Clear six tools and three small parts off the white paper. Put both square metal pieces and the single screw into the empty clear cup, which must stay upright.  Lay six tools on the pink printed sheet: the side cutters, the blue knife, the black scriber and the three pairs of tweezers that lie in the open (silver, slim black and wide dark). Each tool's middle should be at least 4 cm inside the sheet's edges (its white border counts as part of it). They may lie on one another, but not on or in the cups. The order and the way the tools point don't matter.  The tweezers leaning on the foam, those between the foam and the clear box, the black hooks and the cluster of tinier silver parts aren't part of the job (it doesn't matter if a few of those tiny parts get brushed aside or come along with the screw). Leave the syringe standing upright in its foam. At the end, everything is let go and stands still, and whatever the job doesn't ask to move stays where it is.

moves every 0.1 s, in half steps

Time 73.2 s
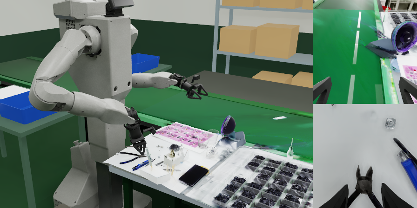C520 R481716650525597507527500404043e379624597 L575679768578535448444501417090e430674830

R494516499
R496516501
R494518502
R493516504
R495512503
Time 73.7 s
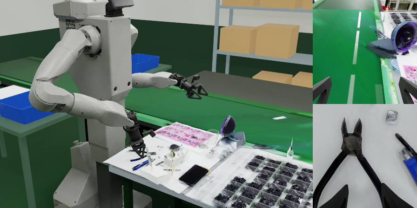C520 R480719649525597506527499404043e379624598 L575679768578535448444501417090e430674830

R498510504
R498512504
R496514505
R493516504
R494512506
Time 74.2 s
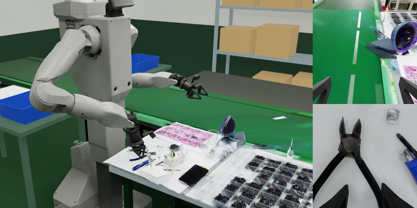C520 R480721649525597506527499404043e379625598 L575679768578535448444501417090e430674830

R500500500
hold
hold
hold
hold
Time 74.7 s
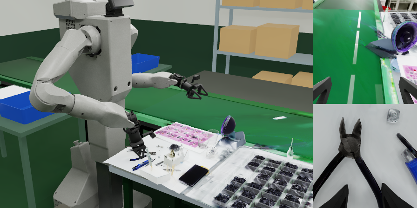C520 R480721649525597506527499404043e379625598 L575679768578535448444501417090e430674830

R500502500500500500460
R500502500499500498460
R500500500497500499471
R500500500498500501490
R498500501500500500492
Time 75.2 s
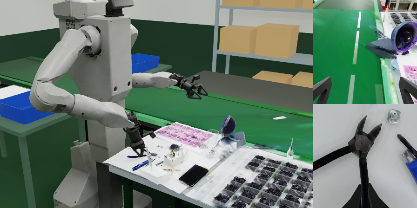C520 R480721649525597507527499404009e379625598 L575679768578535448444501417090e430674830

R501500502500500500492
R498500501500500500492
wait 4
R505488497
R510474493
R513456491
R517442493
R522438500498490497492
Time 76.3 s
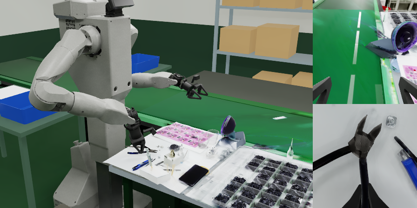C520 R481714650524597507528500404009e380623597 L575679768578535448444501417090e430674830

R522444512498480497492
R531458539501472497492
R538470557501468497492
R538480557501474497492
R544482559501474497492
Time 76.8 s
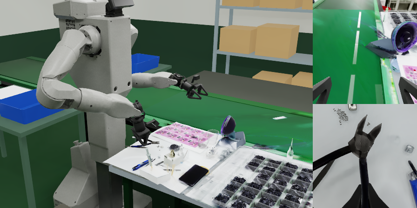C520 R485709660521597513549501413009e389621595 L575679768578535448444501417090e430674830

R550482558499472496492
R543486550498474497492
R547486555499474496492
R546488558499472496492
R542490552498476497492
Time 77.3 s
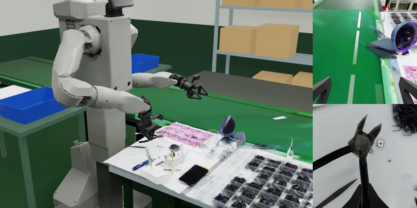C520 R493708674519597517567500426009e407619596 L575679768578535448444501417090e430674830

R540490560499474498492
R542492563499470498492
R539490555501474497492
R545488557501474497492e566508523
R543490560501472497492e567514528
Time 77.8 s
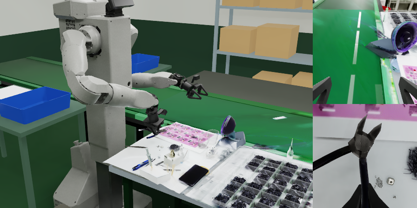C520 R500707687515597521581500441009e423618599 L575679768578535448444501417090e430674830

R539496551499476498492
R531498564500478500492
R533496567500478500492e562518536
R542488559499482496492e549522534
R544490559502492496492
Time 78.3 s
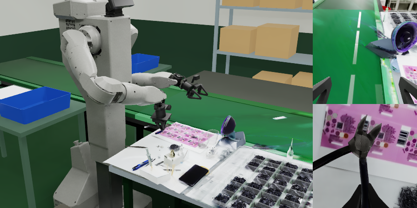C520 R509706702512597523591499458009e439622607 L575679768578535448444501417090e430674830

R529502565
R529500558
R534494562
R545488561
R537490555
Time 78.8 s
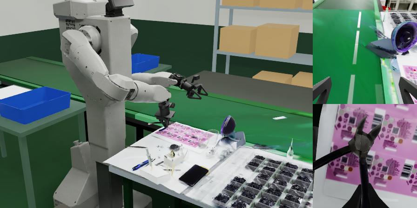C520 R515707716511596524591501458009e453622616 L575679768578535448444501417090e430674830

R537498559
R537506562
R531508554
R527516547
R521524534
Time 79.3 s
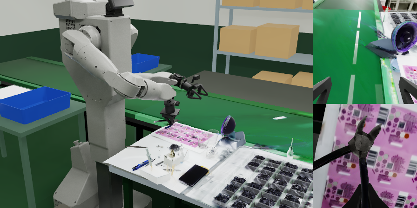C520 R523710728511597523591499458009e464623626 L575679768578535448444501417090e430674830

R514530529
R511528524
R508516516
R505512511
R505512504e491524508
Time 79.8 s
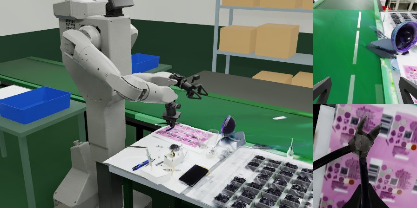C520 R525715731512597523591499458009e465627631 L575679768578535448444501417090e430674830

R502514503e488526508
R501514504
R499514503
R504512499
R503510498e491518504
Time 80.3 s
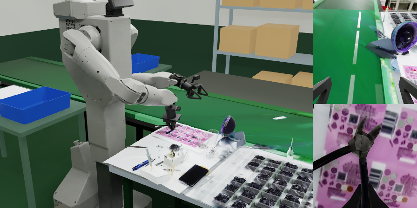C520 R525719731512597523591499458009e464631632 L575679768578535448444501417090e430674830

R504502502e493516504
R501500504
hold
hold
hold
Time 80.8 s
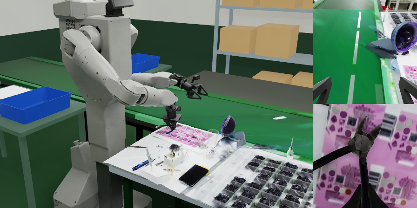C520 R525719732512597523591499458009e463633633 L575679768578535448444501417090e430674830

hold
hold
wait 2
R500498500499500498516
R500498500499500498516
R507486500499500498513
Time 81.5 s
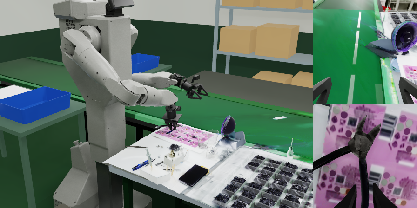C520 R525719732512597523591499458022e463632633 L575679768578535448444501417090e430674830

R513472501
R514458503
R520444501
R507450496499486498500
R494464487499474498500
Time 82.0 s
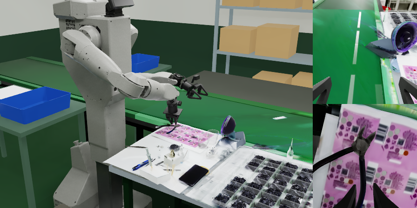C520 R526710732510597524593500464022e467624631 L575679768578535448444501417090e430674830

R477482469499466498500
R467490457499464498500
R456496445497464499500
R457498442499462498500
R453500447500462500500e450506457
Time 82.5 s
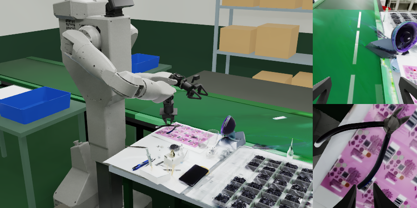C520 R517708724502597526600499494022e462620623 L575679768578535448444501417090e430674830

R453500447500462500500
R457500450500462500500
R452500450500462500500e452504464
R457498450499462498500e448508465
R456498448501462497500
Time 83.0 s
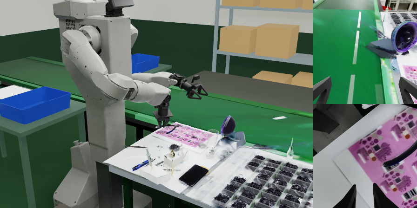C520 R506707711493597524594499533022e450620613 L575679768578535448444501417090e430674830

R448504451500462500500
R448502451501462502500e450504471
R458496448500462500500e445508472
R461496449501462497500
R450506450500462500500
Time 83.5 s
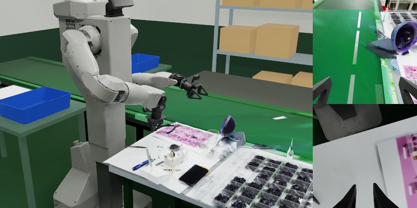C520 R493708699484597520576499564022e439620607 L575679768578535448444501417090e430674830

R448502451500462500500e441512477
R457496447499462498500e435520478
R456498452502464499500
R438510455501462504500
R447506453501460502500e435518486
